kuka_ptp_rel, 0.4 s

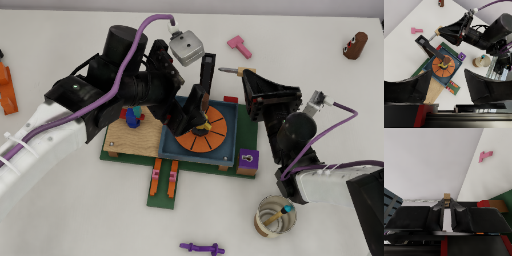R joints 22 103 38 66 14 89, 454 -134 168, 99 13 -1, -1 0 -100, 15. L joints -31 96 84 -23 28 8, 361 -2 222, 37 -78 -51, -84 -51 17, 91. Camera -12 22 863, 44 -4 -90, -1 -100 4

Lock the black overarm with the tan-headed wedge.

R: PTP_REL {A1 -0.01, A2 0.09, A3 0.08, A4 -0.06, A5 -0.01, A6 -0.01}
R: GRIP(0.0)
L: GRIP(91.0)
